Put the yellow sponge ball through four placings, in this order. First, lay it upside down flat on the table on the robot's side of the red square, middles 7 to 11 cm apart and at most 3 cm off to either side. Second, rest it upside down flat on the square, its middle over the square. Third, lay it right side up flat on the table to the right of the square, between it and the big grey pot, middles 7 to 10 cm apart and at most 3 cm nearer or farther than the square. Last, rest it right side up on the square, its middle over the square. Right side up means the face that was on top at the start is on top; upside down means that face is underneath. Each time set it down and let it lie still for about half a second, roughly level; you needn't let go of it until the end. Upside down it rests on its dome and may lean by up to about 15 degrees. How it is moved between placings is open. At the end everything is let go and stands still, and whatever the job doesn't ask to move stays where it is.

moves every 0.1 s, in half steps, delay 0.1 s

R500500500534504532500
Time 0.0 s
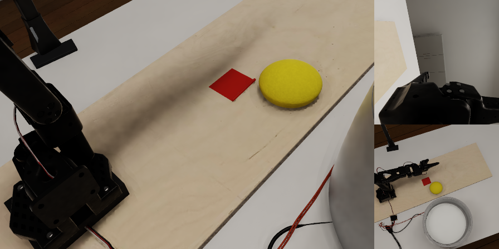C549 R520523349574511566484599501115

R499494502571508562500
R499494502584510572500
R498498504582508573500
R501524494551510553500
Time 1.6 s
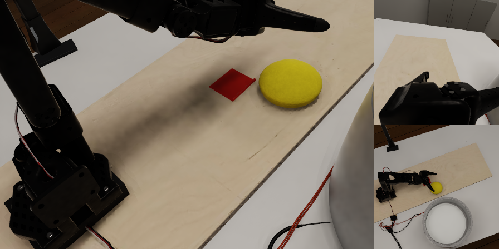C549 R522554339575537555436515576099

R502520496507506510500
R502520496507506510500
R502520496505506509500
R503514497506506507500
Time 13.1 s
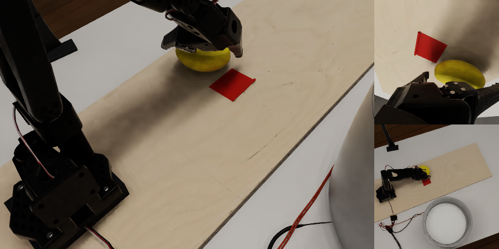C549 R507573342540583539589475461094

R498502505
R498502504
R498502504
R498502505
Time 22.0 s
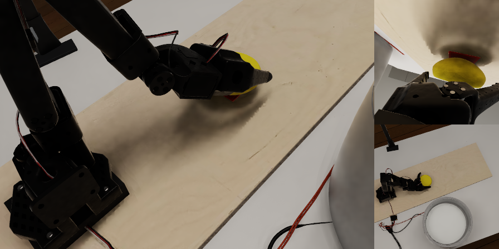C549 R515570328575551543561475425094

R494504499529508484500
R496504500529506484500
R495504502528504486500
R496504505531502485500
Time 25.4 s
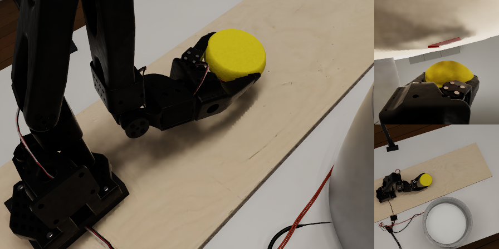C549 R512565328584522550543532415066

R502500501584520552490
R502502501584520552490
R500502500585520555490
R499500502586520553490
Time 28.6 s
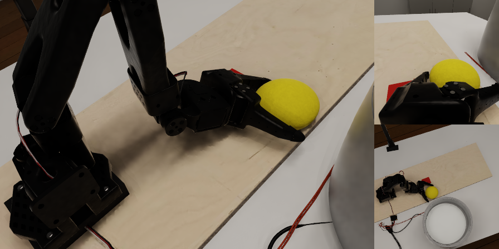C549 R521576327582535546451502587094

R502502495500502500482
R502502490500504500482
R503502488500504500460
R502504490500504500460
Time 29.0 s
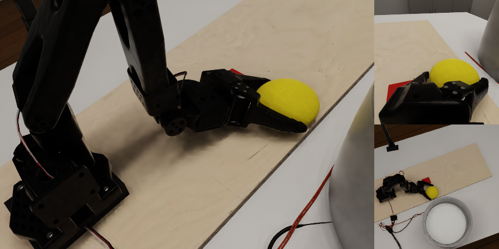C549 R521576327582535545451502587074

R495486496500500500467
R490468502500498500470
R473470517500488500470
R457482529500480500470
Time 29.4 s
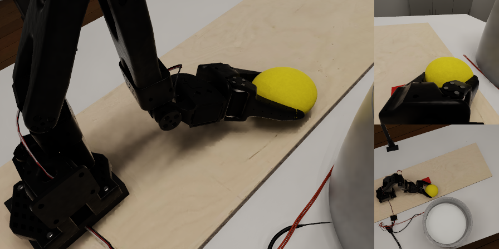C549 R520572327582535546450502587066

R450494535500476500490
R458498532501478498490
R465500526503482499490
R479502513500490500490
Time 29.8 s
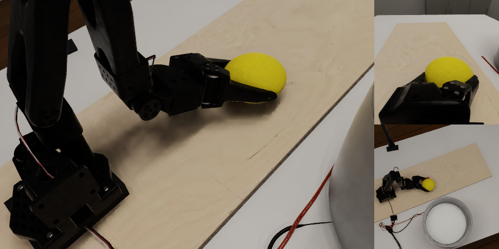C549 R511571333574536557438502579066

R484504511500492500490
R484506512500492500490
R479510513500490500490
R483508510500492500490
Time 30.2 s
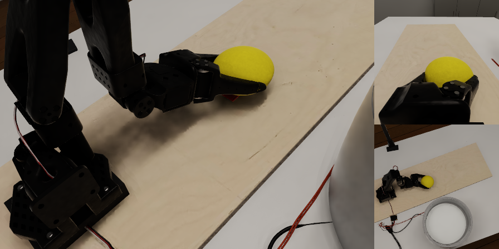C549 R508571336570534562433501574066

R486508507499494502490
R491510505
R493516501
R497516503500498500490
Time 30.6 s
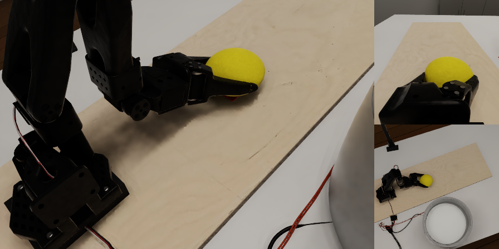C549 R506573337568535565431501572066

R498510504
R501502503
hold
hold
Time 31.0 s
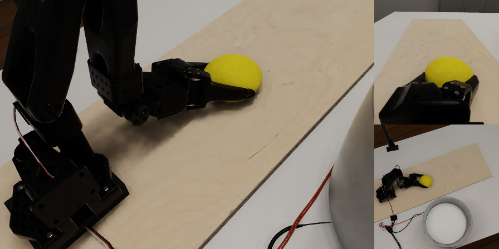C549 R505575337567536565430501572066

hold
R496500505501498498530
R492500508501496498530
R489498510500494500525
R486496511500492500507
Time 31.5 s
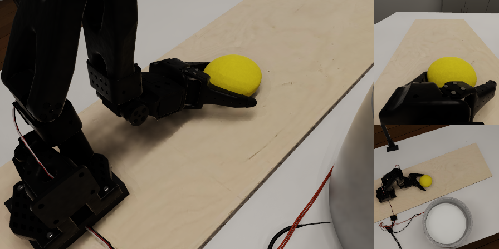C549 R504575338566536566429501570091

R489476504
R495456498
R491434490
R487422485
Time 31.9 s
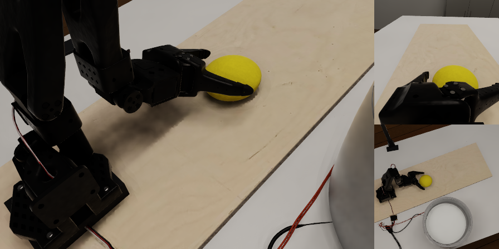C549 R502569338564535568427501568094

R491450490
R496476494
R499496497
hold
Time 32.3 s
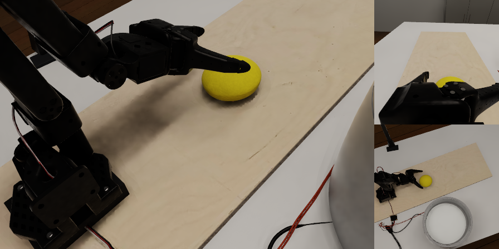C549 R501560337564534569427501568094

hold
hold
hold
hold
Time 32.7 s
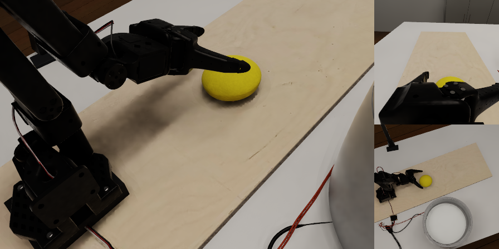C549 R501560337564534569427501568094

hold
hold
hold
hold
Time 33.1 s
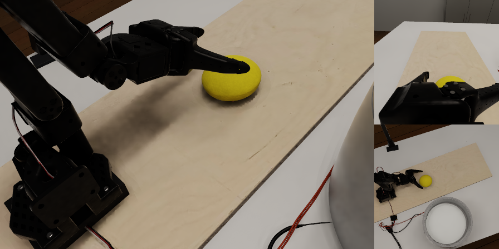C549 R501560337564535568427501568094

hold
hold
hold
hold
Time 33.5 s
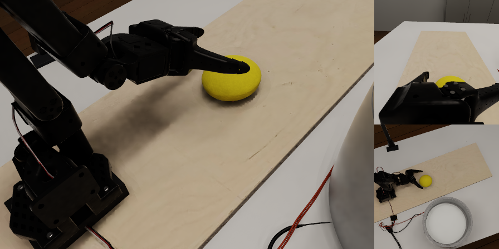C549 R501560337564535568427501568094

done
